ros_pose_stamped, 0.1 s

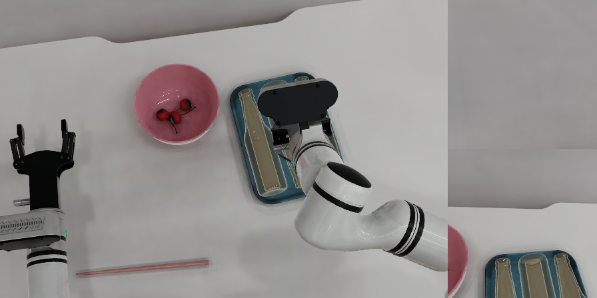R 429 -117 151, 56 -11 -82, -2 -99 11, 36. L 497 286 126, 100 -3 -7, -4 -100 -6, 62. Camera 120 57 1033, 31 -6 -95, -18 -98 0
right_pose: {position: {x: 0.4290, y: -0.1175, z: 0.1506}, orientation: {x: 0.953, y: 0.005, z: 0.296, w: 0.058}}
right_gripper: {position: 0.0358}
left_pose: {position: {x: 0.4969, y: 0.2858, z: 0.1259}, orientation: {x: -0.729, y: 0.035, z: -0.683, w: 0.011}}
left_gripper: {position: 0.0620}

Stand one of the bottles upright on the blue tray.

right_pose: {position: {x: 0.4268, y: -0.1118, z: 0.1501}, orientation: {x: 0.965, y: 0.017, z: 0.260, w: 0.028}}
right_gripper: {position: 0.0344}
